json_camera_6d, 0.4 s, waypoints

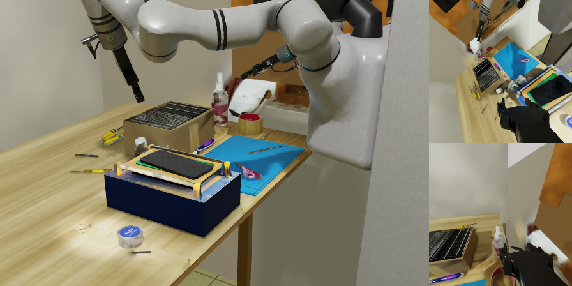R 121 -228 1599, -67 33 66, 60 -28 75, 64. L -184 -127 1107, 17 62 76, 43 65 -63, 64. Camera 555, 0 -93 -37
{"right": {"position": [0.121, -0.228, 1.599], "rotation": [-0.437, -0.899, 0.009, 0.599, -0.283, 0.749], "gripper": 0.064}, "left": {"position": [-0.184, -0.127, 1.107], "rotation": [0.884, -0.440, 0.156, 0.433, 0.648, -0.627], "gripper": 0.064}}

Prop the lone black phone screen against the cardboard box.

{"right": {"position": [0.121, -0.228, 1.599], "rotation": [-0.437, -0.899, 0.009, 0.599, -0.283, 0.749], "gripper": 0.064}, "left": {"position": [-0.179, -0.121, 1.096], "rotation": [0.989, -0.150, -0.011, 0.076, 0.562, -0.824], "gripper": 0.064}}
